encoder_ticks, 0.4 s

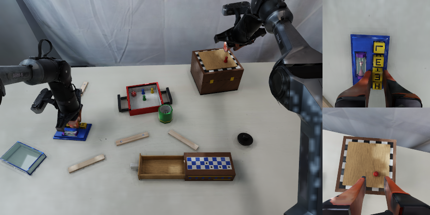R joints -1 134 -135 7 68 -13, 577 -286 183, 49 9 -87, 18 -98 0, 26. L joints -1 120 -79 4 56 -94, 387 257 33, 1 8 -100, 99 -11 1, 17. Camera -75 -37 592, 68 0 -73, -3 -100 -3
2038,3577,514,2133,2820,1901,26,2041,3416,1144,2091,2681,978,17

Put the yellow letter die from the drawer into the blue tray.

2038,3577,514,2133,2820,1901,26,2041,3429,1152,2088,2663,976,0
